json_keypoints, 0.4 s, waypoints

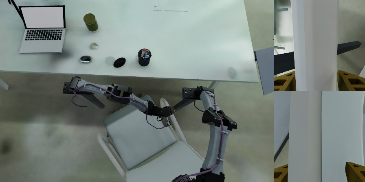R -533 -216 170, -39 36 -85, 83 53 -16, 55. L -119 -242 -123, 4 -76 -64, -29 61 -74, 43. Camera -273 -3 1028, 26 1 -97, 5 -100 0
{"right": {"points": [-486.4, -259.4, 271.4, -564.7, -236.2, 175.8, -501.9, -196.3, 163.7]}, "left": {"points": [-124.3, -150.5, -45.2, -128.6, -223.1, -145.7, -110.4, -261.2, -99.4]}}

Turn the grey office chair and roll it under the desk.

{"right": {"points": [-457.1, -206.0, 272.1, -519.7, -158.4, 174.6, -452.3, -134.3, 169.4]}, "left": {"points": [-89.5, -168.1, -46.8, -96.7, -245.7, -142.6, -82.1, -280.5, -97.4]}}
